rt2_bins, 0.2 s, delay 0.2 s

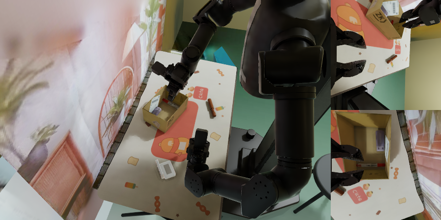R 360 -81 115, 12 -30 -94, -35 -90 25, 24. L 184 129 91, 1 -83 -56, -100 -1 0, 34. Camera 184 748 1093, 16 -59 -79, -97 -25 0

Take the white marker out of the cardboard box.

0 128 125 116 119 131 128 189 128 128 128 128 128 128 161
